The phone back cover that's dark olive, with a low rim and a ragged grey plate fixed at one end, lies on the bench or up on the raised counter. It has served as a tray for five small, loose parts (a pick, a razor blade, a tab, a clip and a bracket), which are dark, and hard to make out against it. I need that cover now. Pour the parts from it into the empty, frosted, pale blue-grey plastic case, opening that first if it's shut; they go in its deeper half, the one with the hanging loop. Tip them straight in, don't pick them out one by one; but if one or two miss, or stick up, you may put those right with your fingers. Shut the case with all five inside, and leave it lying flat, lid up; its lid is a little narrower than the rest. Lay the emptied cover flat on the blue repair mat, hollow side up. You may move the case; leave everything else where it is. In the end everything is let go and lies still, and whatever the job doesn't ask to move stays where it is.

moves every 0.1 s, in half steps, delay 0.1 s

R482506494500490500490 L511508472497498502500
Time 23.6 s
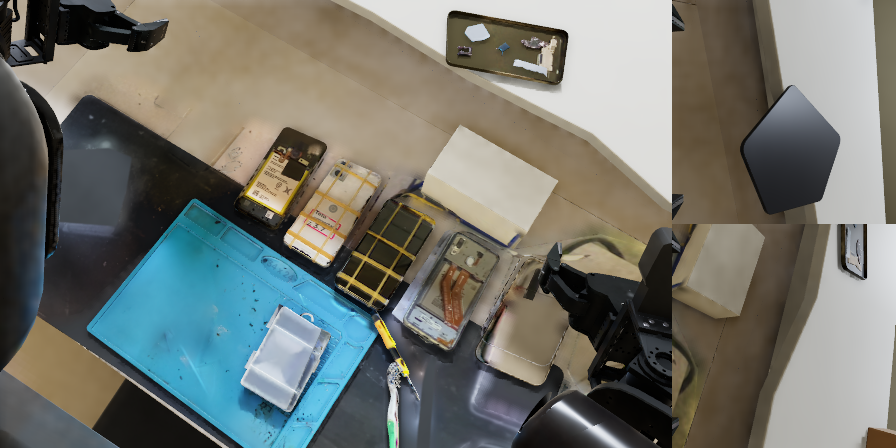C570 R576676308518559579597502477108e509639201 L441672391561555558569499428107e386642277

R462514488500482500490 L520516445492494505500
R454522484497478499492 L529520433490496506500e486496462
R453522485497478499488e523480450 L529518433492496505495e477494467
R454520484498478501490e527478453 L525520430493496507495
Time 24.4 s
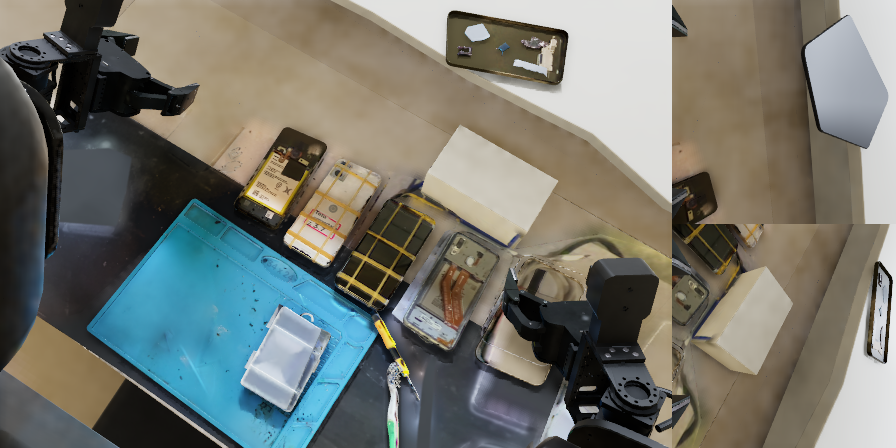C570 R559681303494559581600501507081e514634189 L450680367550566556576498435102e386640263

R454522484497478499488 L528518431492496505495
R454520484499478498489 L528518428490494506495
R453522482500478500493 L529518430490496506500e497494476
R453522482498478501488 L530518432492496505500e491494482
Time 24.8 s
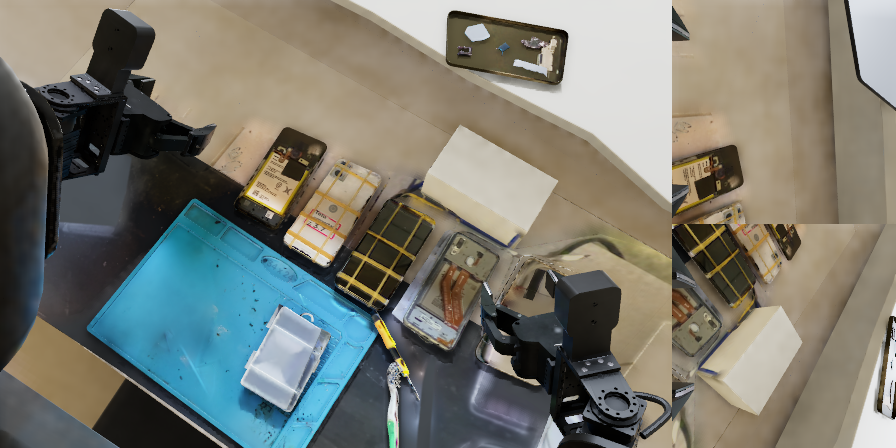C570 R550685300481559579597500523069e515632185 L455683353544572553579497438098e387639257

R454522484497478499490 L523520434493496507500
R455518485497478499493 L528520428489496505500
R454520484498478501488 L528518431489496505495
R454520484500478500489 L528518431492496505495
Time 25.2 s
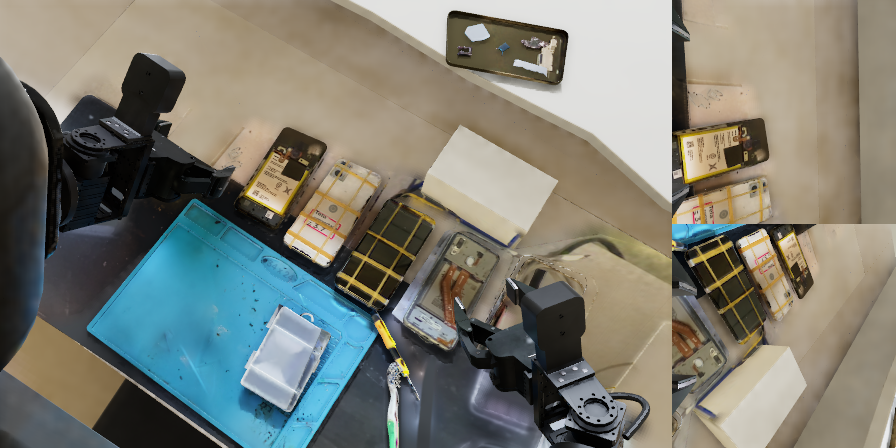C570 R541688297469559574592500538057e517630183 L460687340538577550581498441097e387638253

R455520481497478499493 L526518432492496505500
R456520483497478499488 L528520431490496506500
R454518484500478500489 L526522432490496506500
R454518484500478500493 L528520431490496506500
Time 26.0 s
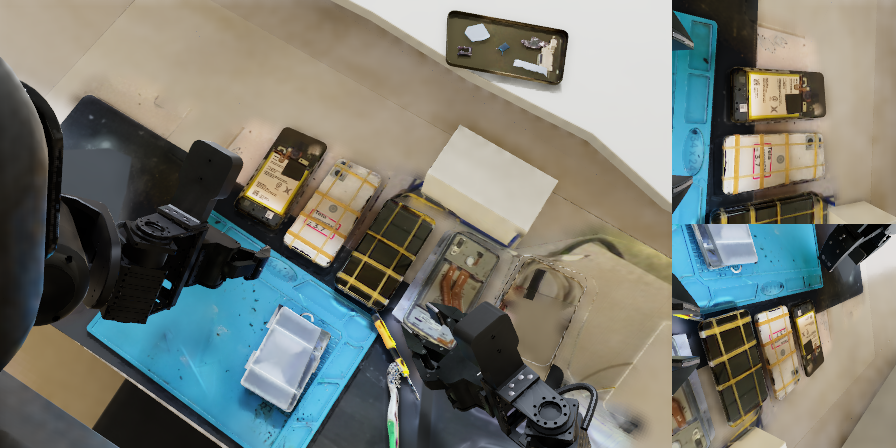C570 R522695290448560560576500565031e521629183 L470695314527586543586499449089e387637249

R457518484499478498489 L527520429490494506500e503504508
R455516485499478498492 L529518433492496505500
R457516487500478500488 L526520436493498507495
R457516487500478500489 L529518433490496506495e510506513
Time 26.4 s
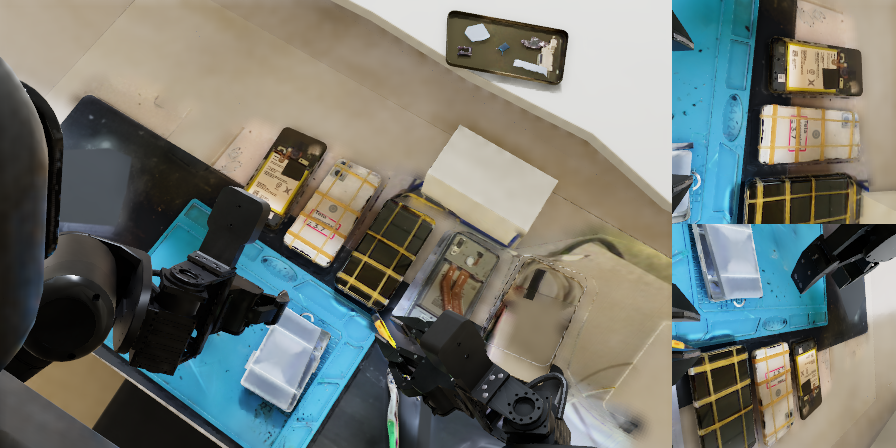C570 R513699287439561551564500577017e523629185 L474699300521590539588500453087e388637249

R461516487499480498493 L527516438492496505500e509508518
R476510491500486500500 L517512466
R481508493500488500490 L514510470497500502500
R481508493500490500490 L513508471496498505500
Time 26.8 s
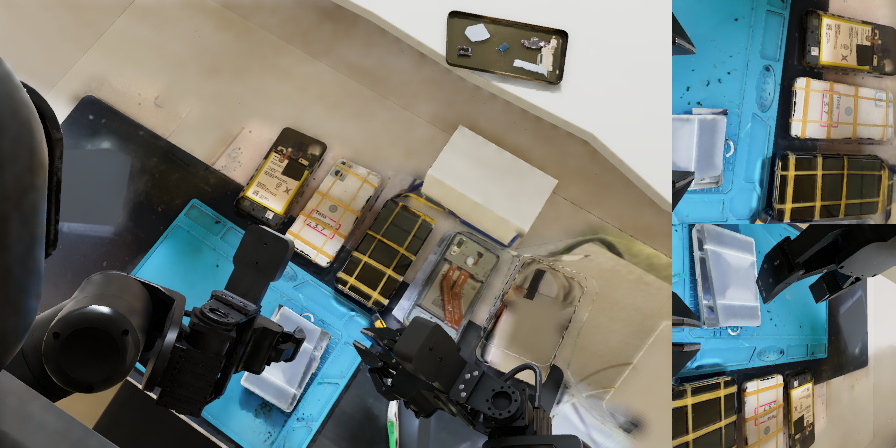C570 R508701285435561544556500583008e524629186 L478701292517592535589501454084e390638251

R480508494498490501500 L515508467495498503500e506506517
R482508494497492499500 L513506475e501508521
R486504497500494500500 L508506483499500503500
R486502497500494500500 L507504484
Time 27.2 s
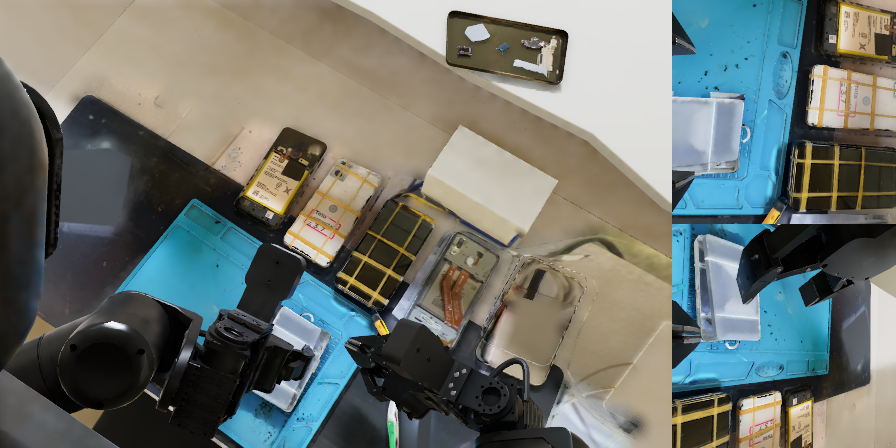C570 R504702284432562540551501586000e524630188 L480703286515593533590501456084e391639253

R489504497500494500500 L508502486498498501500e501506521
R489504497 L506504487e498508527
R491504496500496500500 L506504491500500500500
R491502496500494500500 L506504487
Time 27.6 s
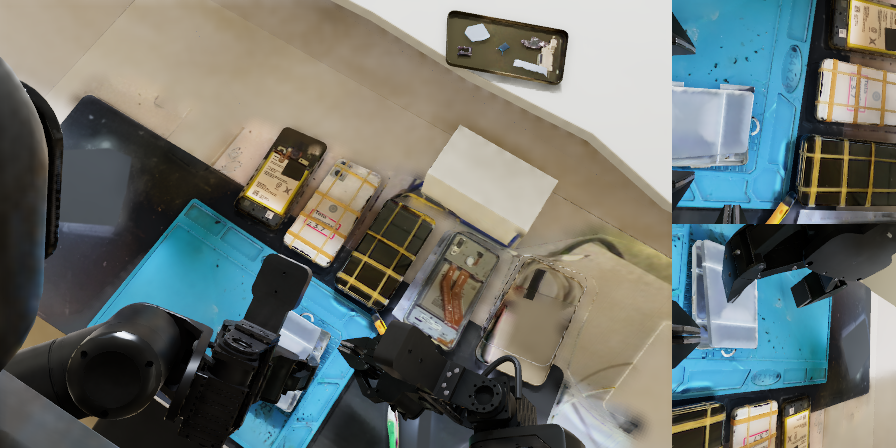C570 R502703283431562537548500588000e524630188 L481704283514594532590502457084e391639255

R494502499 L505502492
L501500494e502504511
Le500504512
hold
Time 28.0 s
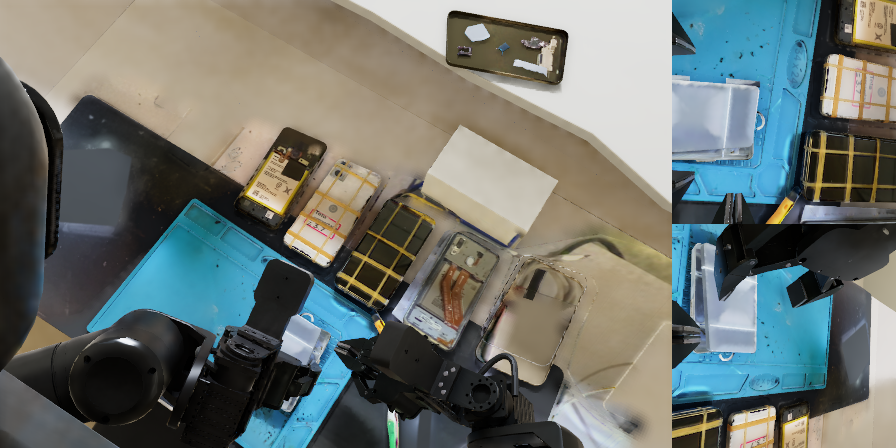C570 R502703283430562536546500589000e524630189 L482704282514594532590501457084e391640256

hold
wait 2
L506518506
L510538513
L509538511
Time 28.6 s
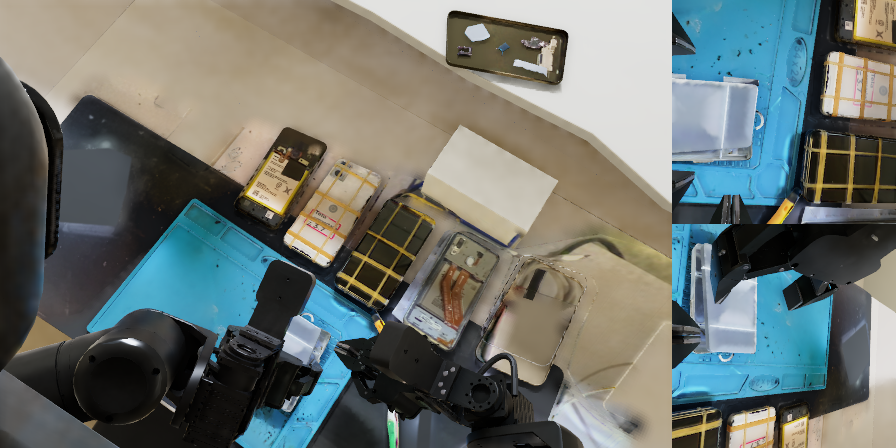C570 R501703283430562536546500589000e524630189 L483708283514594532590501457084e392640258

L504530510e507508534
L502524503e503508536
L500522504
L502512499498502501473
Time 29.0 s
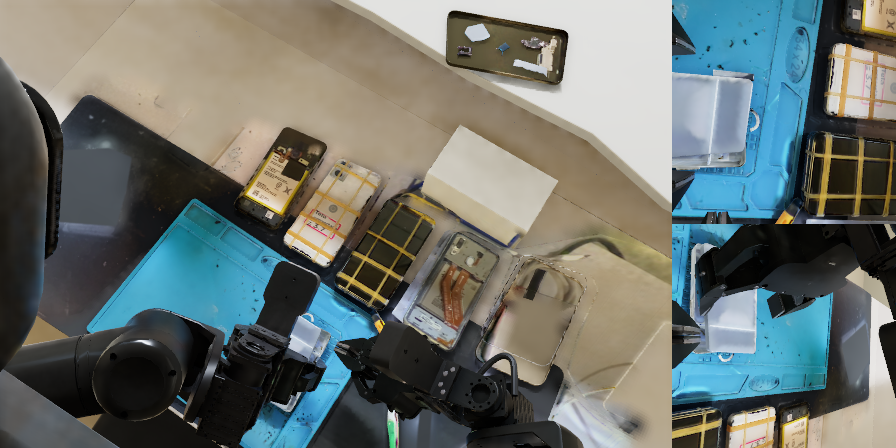C570 R501703283430562536546500589000e524630189 L483713284514594532590501457084e393641262

L500504500499500503473
L501500502500500500482
L501500502500500500492
L499500503500500500491
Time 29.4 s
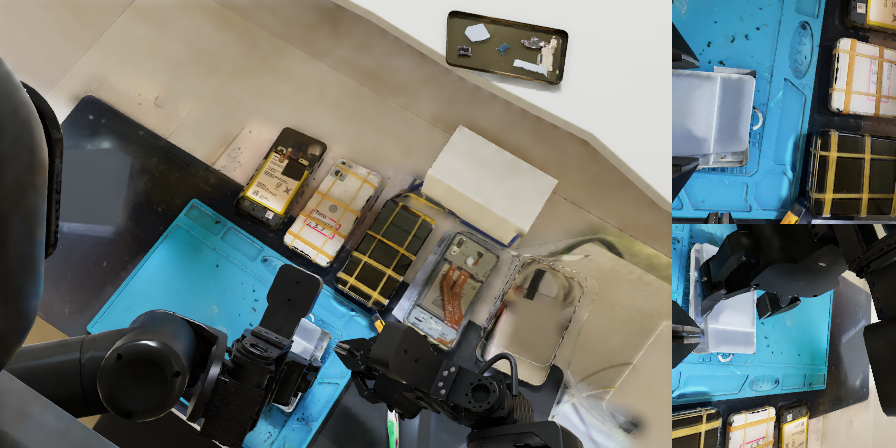C570 R501703283430562536546500589000e524630189 L483714283513594531590502457067e393641263

L499500503500500500491
L499492503494500487490
L499486503487500475490
L492486503485498472490e437496532
L492486503485498472490e437492535
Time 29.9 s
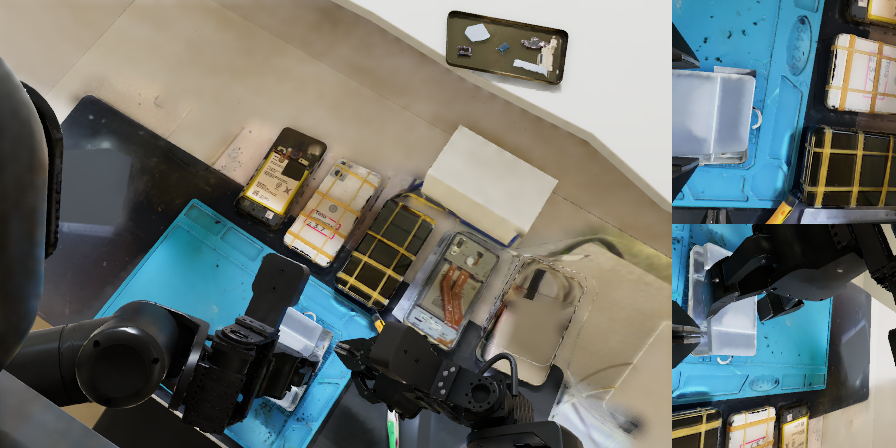C570 R501703283430562536546500589000e524630189 L483712284527593524590485458067e386641265

L494486501486502471490
L496486500485500469490
L489490502485498472490
L489490502485498472490
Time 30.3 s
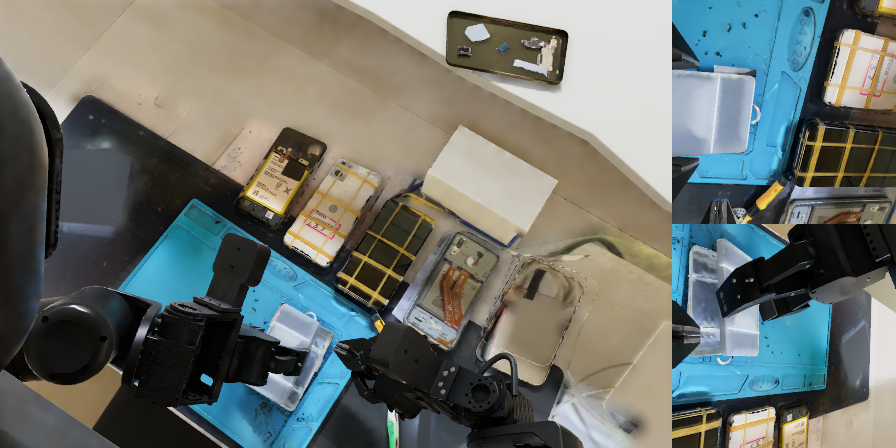C570 R501703283430562536546500589000e524630189 L483709284548587514583461460067e374638270

L489492502485500472490
L488494503486500473490
L487494506486498473490
L488494503485498472490
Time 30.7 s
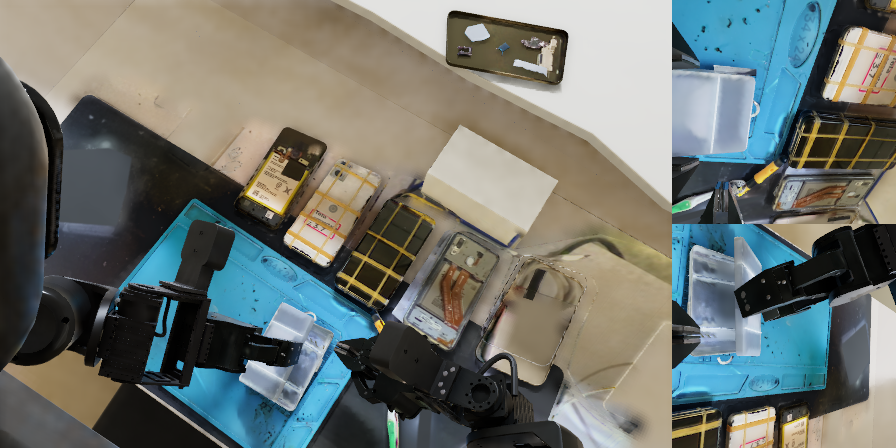C570 R501703283430562536546500589000e524630189 L482706285566575504572439466067e366635272

L486500504485500472490
L484502505484500475490
L488504503492498486514
L491504501499498498511
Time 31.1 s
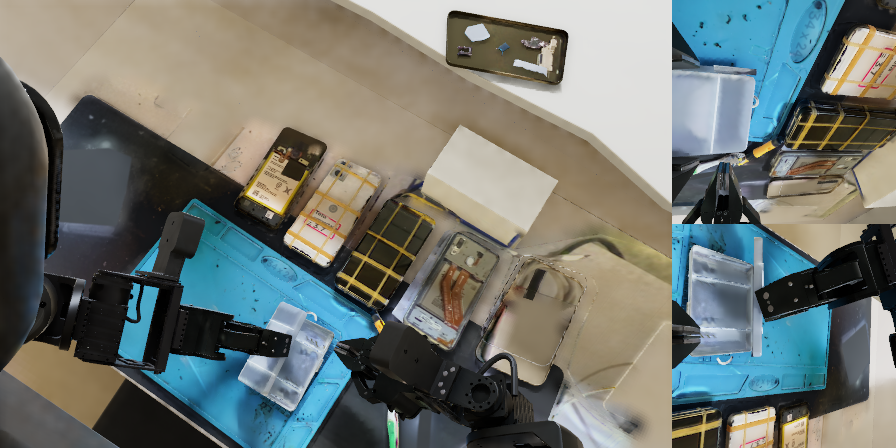C570 R501703283430562536546500589000e524630189 L480706286578563498560425473069e361633274

L497502495500500500508
hold
hold
hold
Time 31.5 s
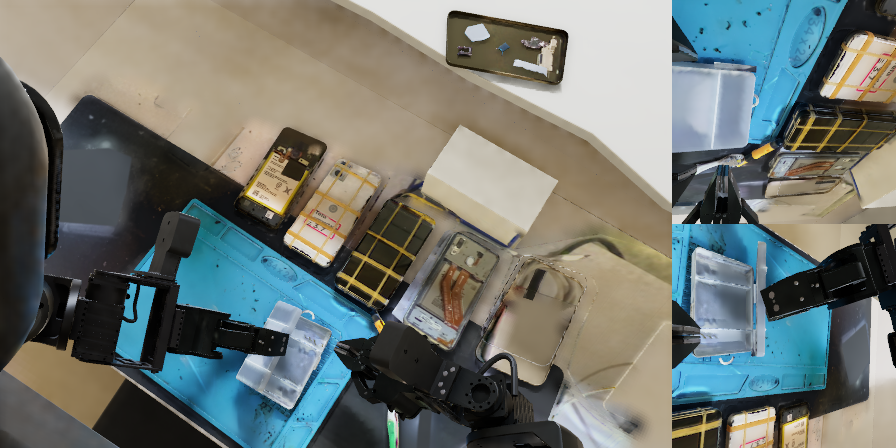C570 R501703283430562536546500589000e524630189 L480706286578563498560425473076e362633274

hold
L501502497507500515500
L503504498514500529500
L515494493516502530500
L516492495516502530500
L514494496516502530500
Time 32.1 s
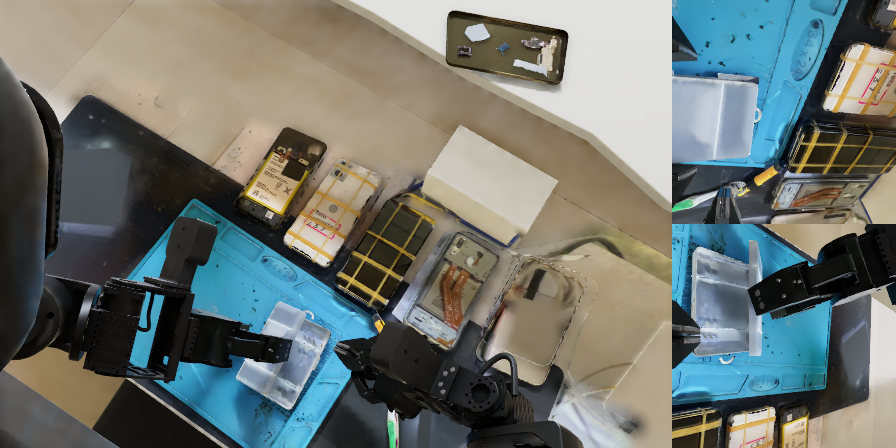C570 R501703283430562536546500589000e524630189 L479708285563578506575443466077e365634272

L514494496518502529500
R486512511 L512498493518500529491e550518478
R469526522 L511500488516500530491e555518478
R464530525 L509504488515502531484
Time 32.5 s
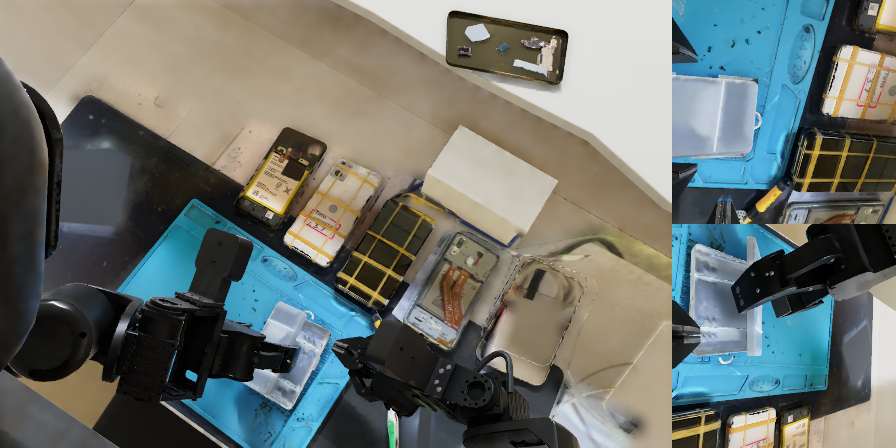C570 R498706285430562536546501589000e523632191 L480709284539590518587470460070e375638268

R469530522 L508504490517502532488
R481526514 L506502491516500530484
R488522507 L505500490514502529489
R498512504 L494482501508502516494e520504509
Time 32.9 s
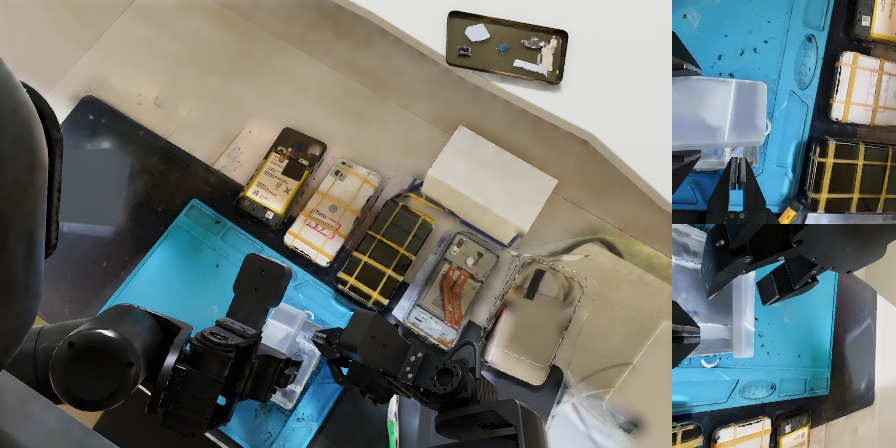C570 R494711288430562536546501589000e520634195 L480710282517594529590497457051e384640266

R499504503 L487466510
L475464520
L471466521
L463476521
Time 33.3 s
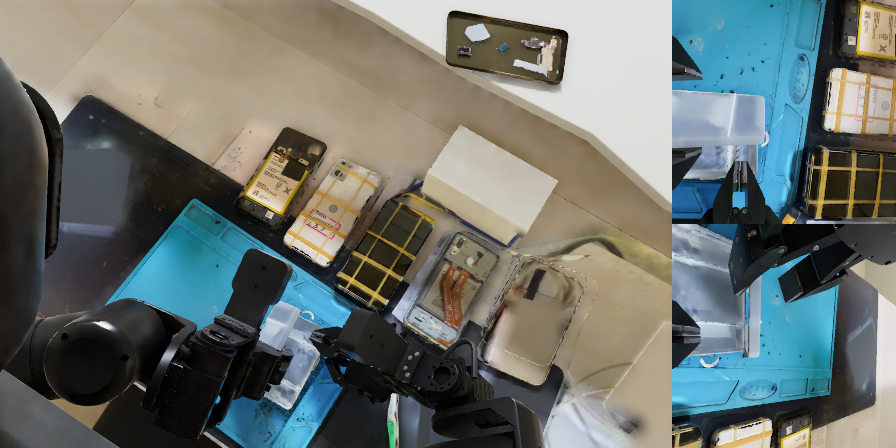C570 R493712288430561536546500589000e520635196 L475703285516594530590498457050e382640268

L462480522
L458490524
L458496524
L458506524e464486494
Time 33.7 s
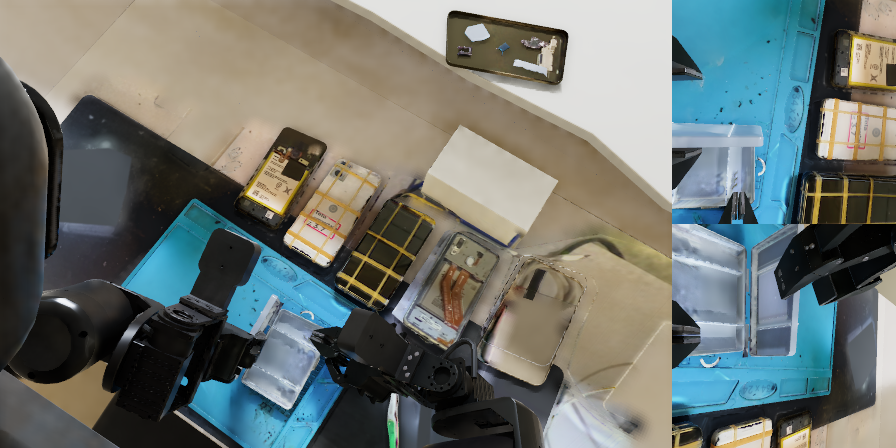C570 R493712288430561536546500589000e520635196 L468701289516594530590498457050e375639269

L460512523e466486491
L459522521
L465528519
L475520513
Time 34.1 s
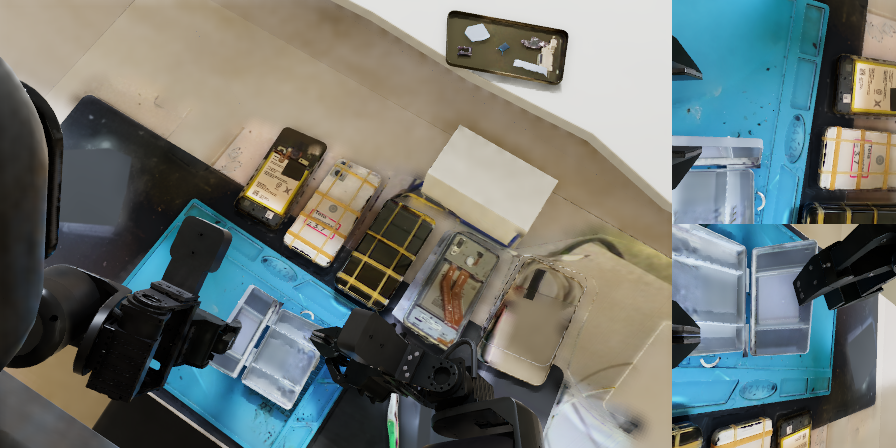C570 R493712288430561536546500589000e521634195 L460705293517594530590498457050e369636269

R511470495 L498478501
R520440490 L518442491e517504471
R512452493 L522454493e516504473
R498482497 L509484499
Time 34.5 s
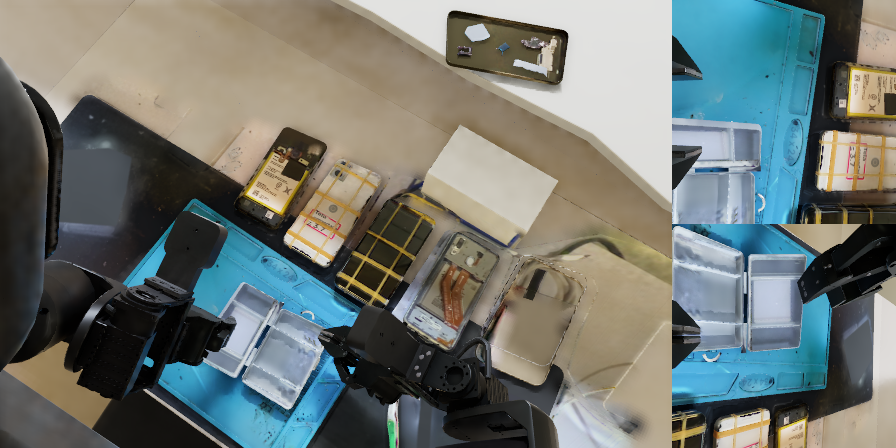C570 R497705287431562536547500588000e522633192 L461699292516594530590498457050e369636268

R493494497
R493494500
R494494499
R494494499
R496494500
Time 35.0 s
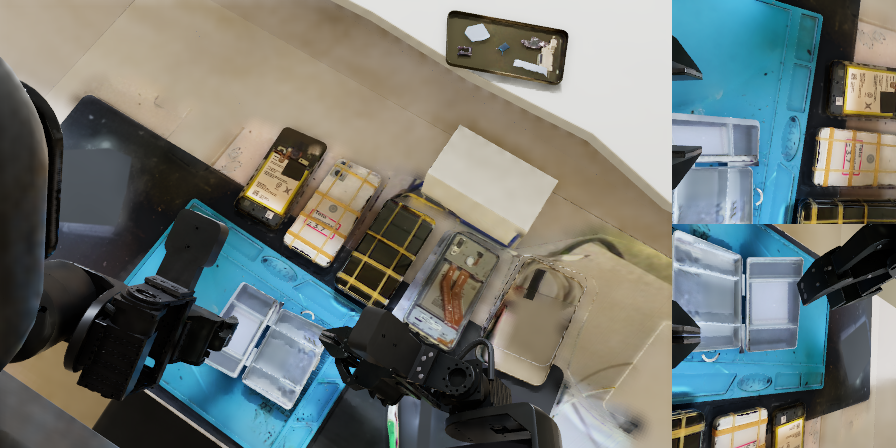C570 R496705287430562536546501589000e522632191 L461699292516594530590498457050e369636267

R497496499
hold
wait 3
R515480517500502500500 L498500501502512496500
R528458534499504498500 L497498502503522493500
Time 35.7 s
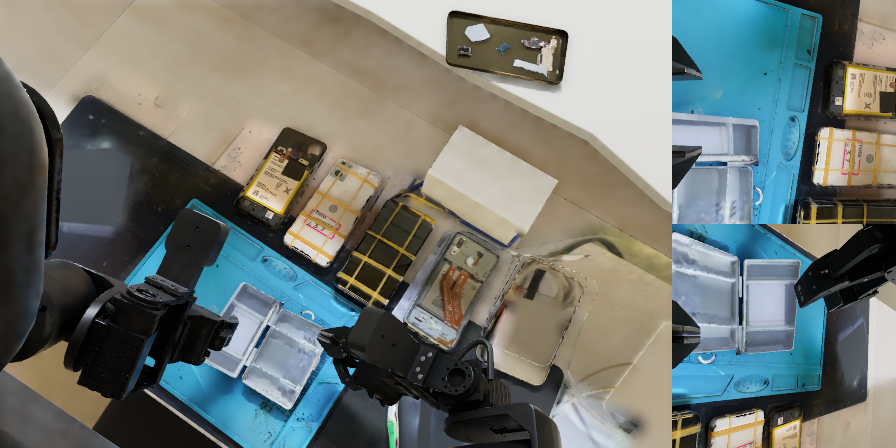C570 R497703287430562536546501589000e522632192 L461698292518594529589497454050e368636268

R533454541501506497500 L494498506504522495500
R532454539 L498496504503524493500
R533452538501504497500 L498496504503526493500
R534454540501506497500 L496496505503524493500e477488524
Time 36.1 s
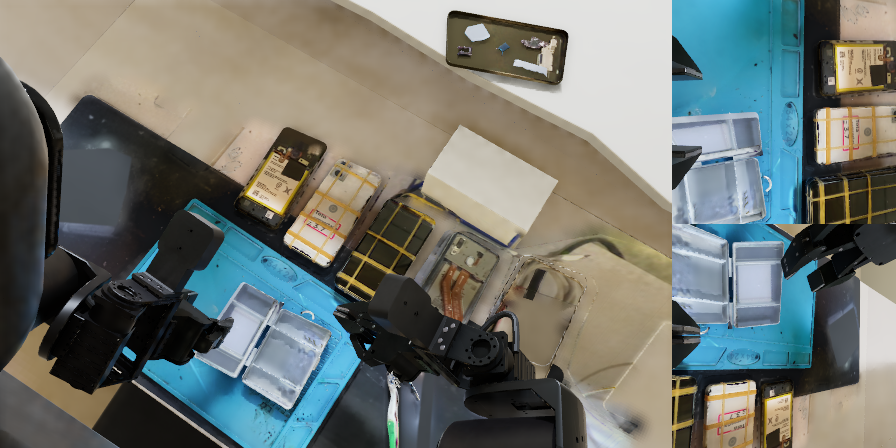C570 R502695294431563537549501587000e524632193 L460698293526592528581495441050e364634274

R532454539 L498496504503524493500e477486524
R533452541501504497500 L492496505503524493500
R533454541501506497500 L494496506505522492500
R532454539501504497514 L496498505505524492500
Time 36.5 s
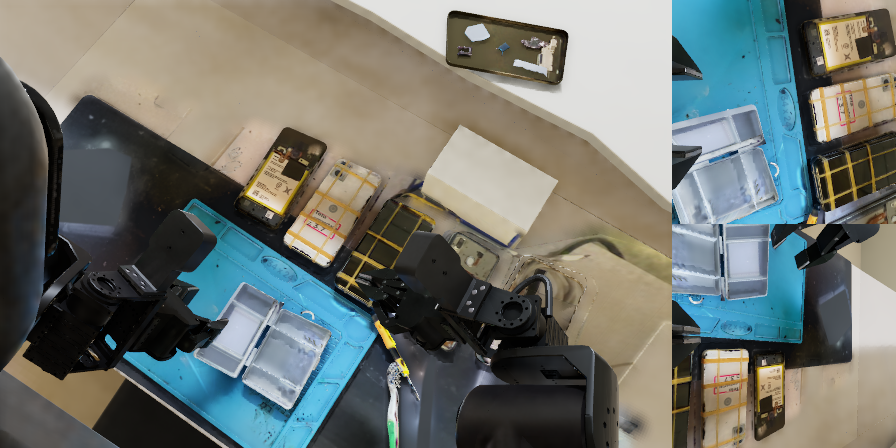C570 R509686302433564539552501586000e527632197 L460697294536590524569492428050e359631280

R534452543501504497506 L496498500503526493500
R533454541 L494498506504524495500
R533454541501504497500 L496498505504524495500
R535454544499506498500 L495498503503526493500
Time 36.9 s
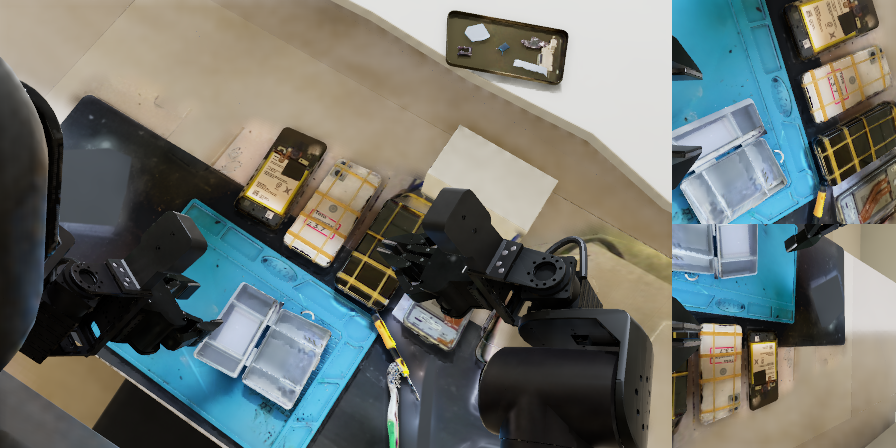C570 R516676310436565540554501584003e531632204 L459697294545587518553490416050e354626289

R532456544 L495500503503522493500
R535458544501506497508 L496500505503522493493
R539460547499508498508 L497502502503526493493
R534462543501504497506 L496502505506524494495
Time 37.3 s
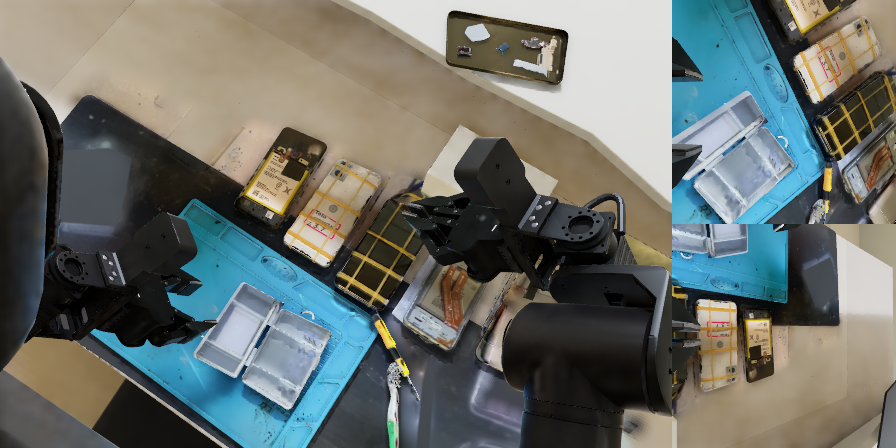C570 R523668318438566543558501582009e535631211 L458697295552585511536489407045e351622296

R536466546501504497513 L495502503503524493494
R538468549499506498512 L494502501502526492494
R536472546499506498508 L494504506504522495500
R537474548499504498517 L492508503504522495492
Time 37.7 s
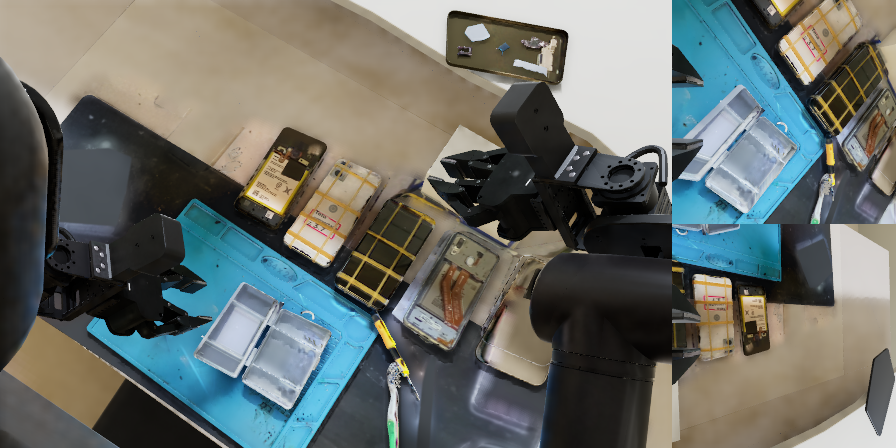C570 R530661327440567545561501580021e538629220 L458697295558582503519490402039e349618302

R542476552499506498516 L492508503503526493493
R540478548501506497511 L490510504502522496500
R538482549499504498521 L493510504503524493491
R543486553498506497518 L492510503505528492492
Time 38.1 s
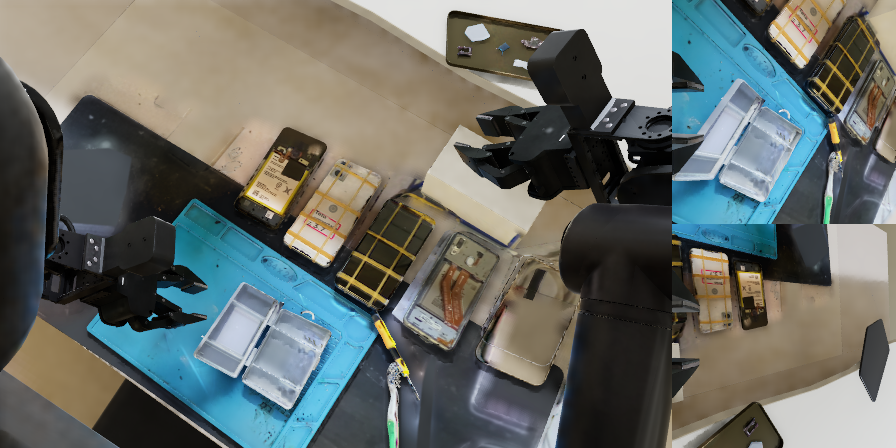C570 R538658335442567546563501578039e541626229 L457697296562579495503491400031e349615306

R534486543498504497512 L489512505502520496495
R532488544499504498521 L493510504501522494490
R540490553499506498519 L492512505505530492491
R530492540499504498513 L490512506504520495494
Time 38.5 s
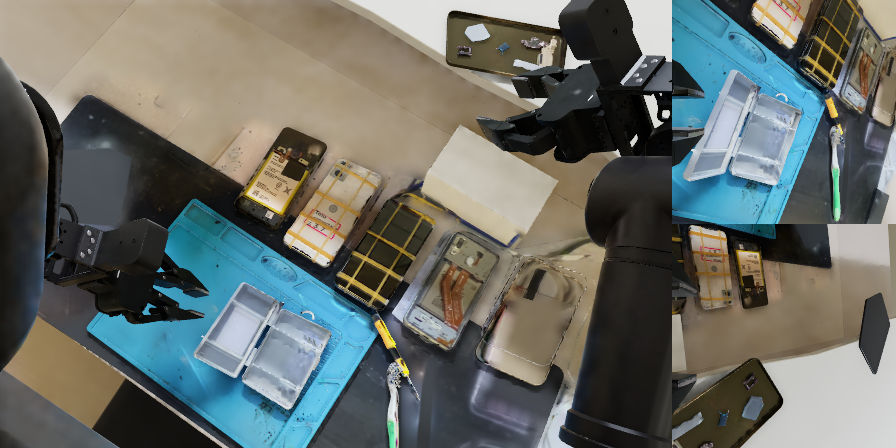C570 R545656344445569547566501575064e543622238 L457699296564575484484493402020e348612309

R528490537501504497522 L492512505502518496491
R532494539499504498519 L492510503502524496492
R532492539499504498513 L490512506504522495495
R518494524 L493508504502512496500e499502498
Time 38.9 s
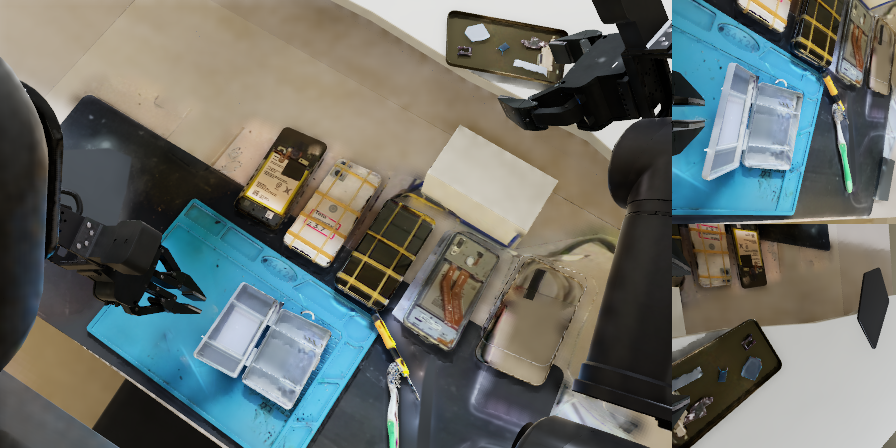C570 R552654352447570548568501573088e544617247 L456700296564573476468496405009e349611311

R513496520499502498519 L492508503502510499490
R515500521499504498518 L496506500501510497491
R515496521501504497513 L497506502501510497500
R512498516 L497506502502510499500
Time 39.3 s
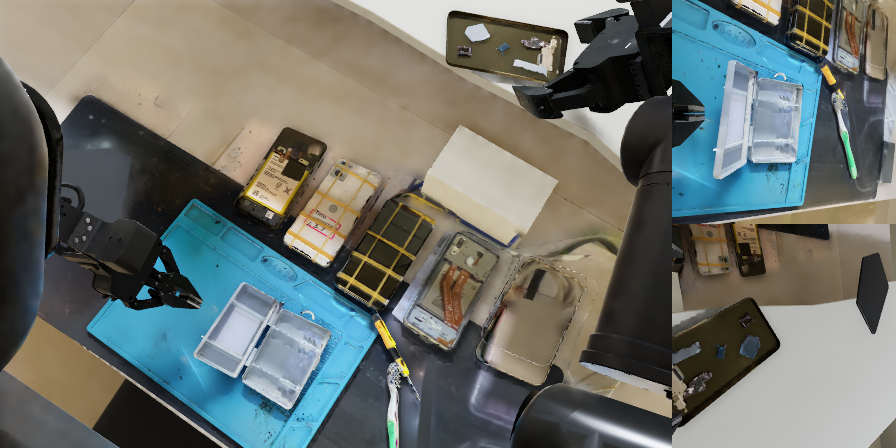C570 R555653356449570549570500572107e545613252 L455701297564572471460498408000e349611311

R510498515 L497504502502508499500
R508500514 L497504499501506497500
R508498514 L497504499500506500500
R510498513499502498500 L496506500500508500500
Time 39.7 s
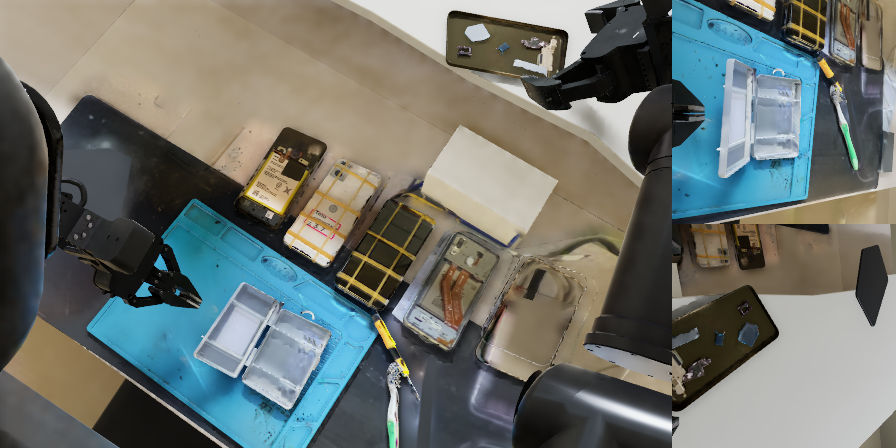C570 R557653359449570549570500572107e545611255 L455702297563571468455499410000e350611312

R507498512 L498504501502506499500
R501500506 L496504500
hold
hold
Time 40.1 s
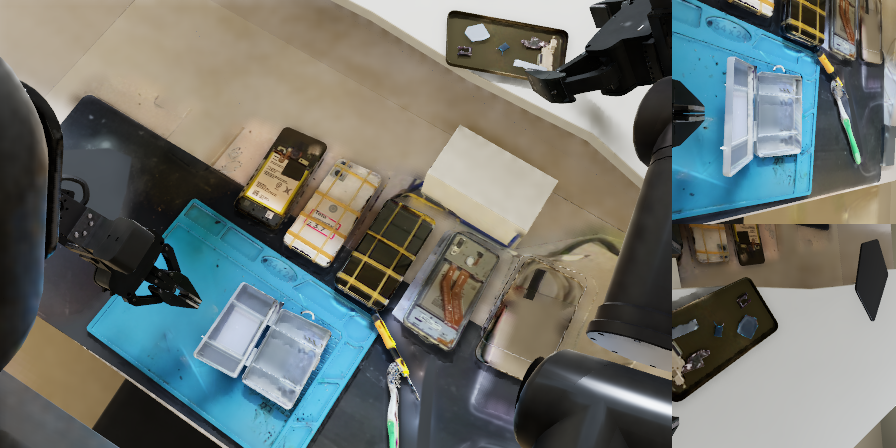C570 R558652360449571550570500571107e544610257 L454702297562571467453500411000e350611312

hold
R479514520
R458526538
R465518527
R468516525
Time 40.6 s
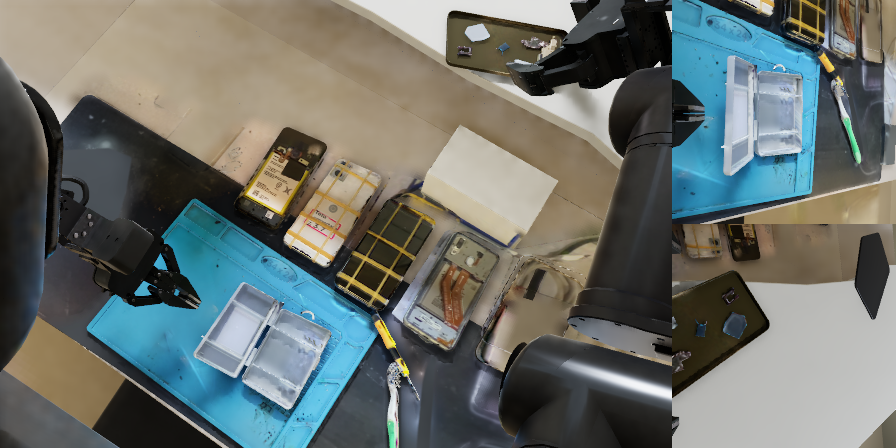C570 R553656364450571550570500571107e542610260 L454702297562571467453500412000e350611312

R463522535500498500500
R456530535
R473532524
R487532510
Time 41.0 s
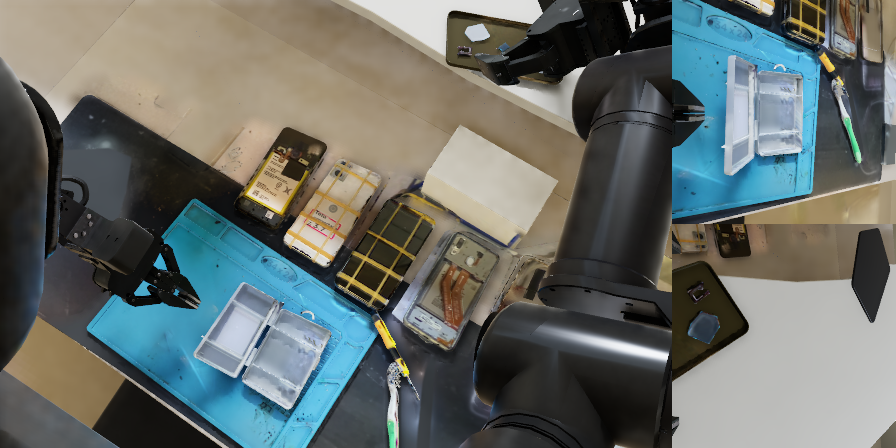C570 R546661371449571549569500572107e538608265 L454702297562571467453500412000e350611312

R493530504e500484514
R500518504500512500500e508510486
R508508502498526497500
R503502501500530500500
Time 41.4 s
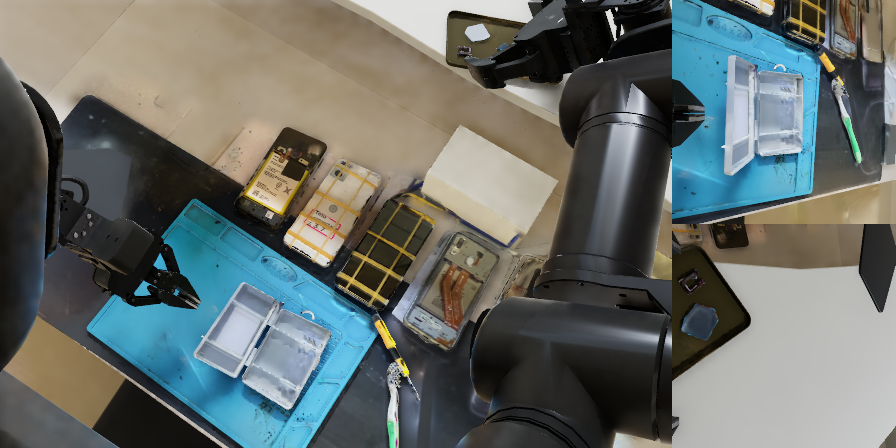C570 R546665372455571554576500565108e537610265 L454702297562571467453500412000e350611312

R500502500501528502500
R506502501500530500500
R506504501498530501500
R503502501499530503500e496520479
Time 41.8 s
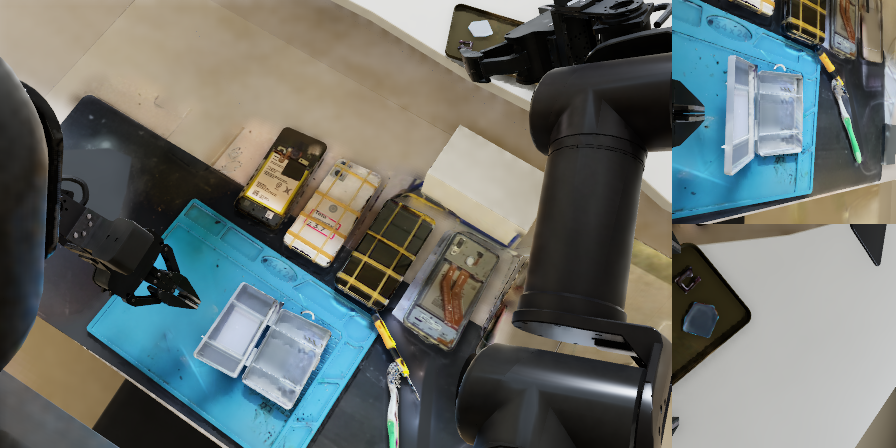C570 R547665373468571563589500546108e536617259 L454702297562571467453500412000e350611312

R503504501501530502500e497518480
R505506497499528498500
R501504497498530501500
R501504497499530503500
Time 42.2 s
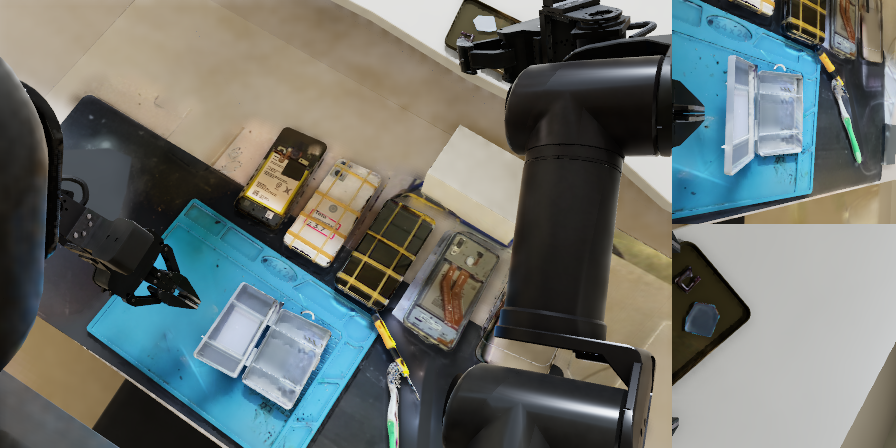C570 R549665374483571569597499525108e533620256 L454702297562571467453500412000e350611312

R502504499499530503500
R503504498498530501500e480512498
R503504498498530501500e483510499
R498504497503500501500
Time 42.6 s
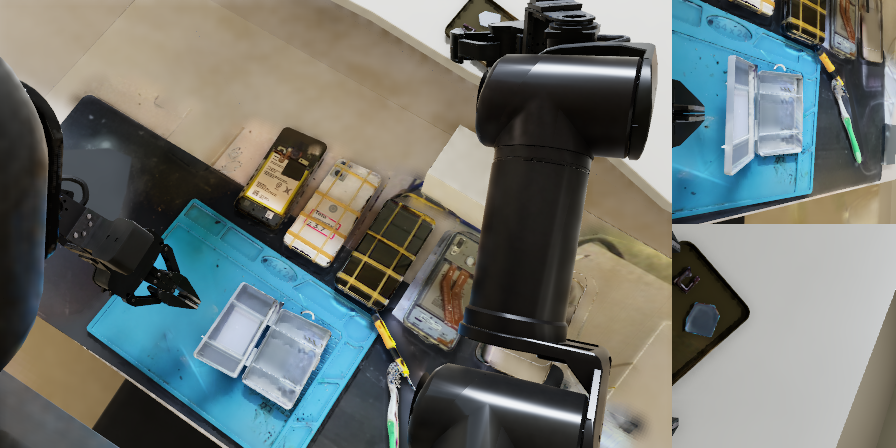C570 R550664374499571571600499502108e530623256 L454702297562571467453500412000e350611312

R489502497507472503500
R505502485506464501500
R510496482507464500500e560476472
R516496476508464502500e557476471
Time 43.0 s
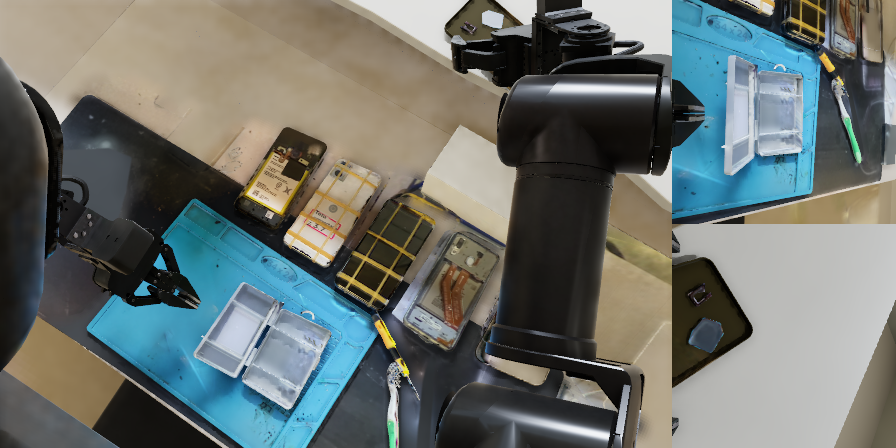C570 R548664372479566572596501526108e535621252 L454702297562571467453500412000e350611312

R520498471507464503500
R519498474507468503500
R515496479506474501500
R511498484506480501500
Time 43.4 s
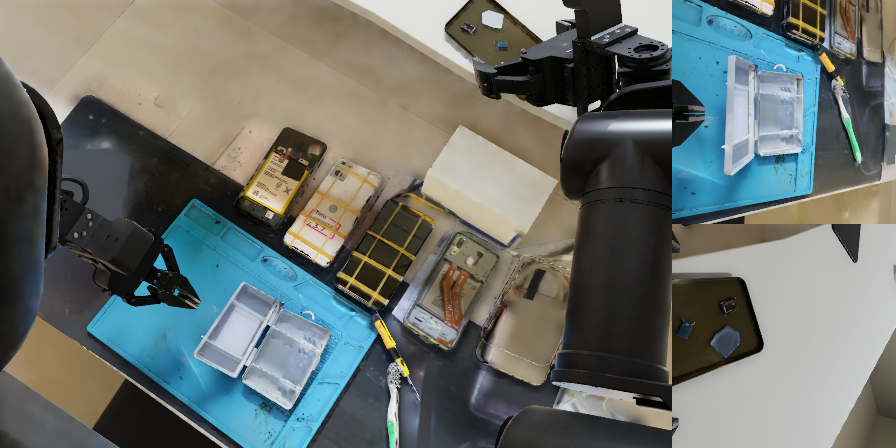C570 R551663367460561568587501549108e543617249 L454702297562571467453500412000e350611312

R507498493503488501500
R508500490501490502500
R505494490504484502500
R510498486503482501500
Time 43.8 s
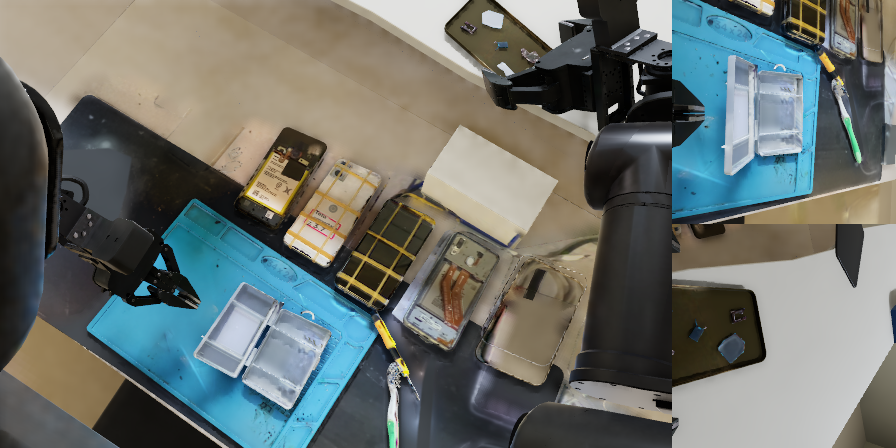C570 R551662365453559566582501557108e545615250 L454702297562571467453500412000e350611312

R511496488503482501500
R507498493503490501500
R504500500
hold
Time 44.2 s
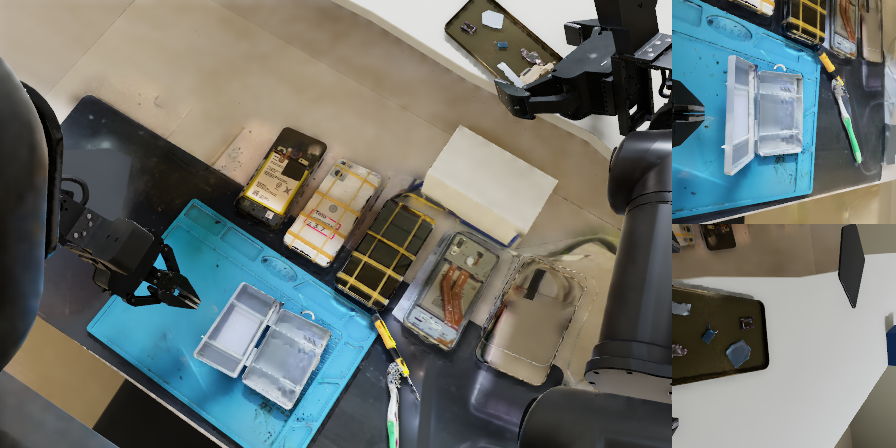C570 R553661363447557562576500565108e546613252 L454702297562571467453500412000e350611312

hold
hold
hold
R496500505500500500484
R492502510500498500484
